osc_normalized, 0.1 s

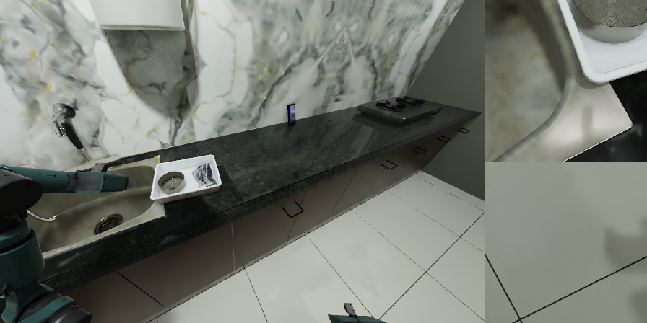R 497 -405 -310, 33 0 -94, -2 -100 0, 86. L 733 388 202, 67 0 -74, 0 -100 0, 86. Base. Head 0 39. Camera 387 -1 564, 79 -1 -62, 0 -100 1

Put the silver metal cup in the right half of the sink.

[0.000, 0.000, 0.000, 0.000, 0.000, 0.000, -1.00, 0.000, 0.000, 0.000, 0.000, 0.000, 0.000, -1.00, 0.031, 0.003, -0.015, 0.000, 0.000]
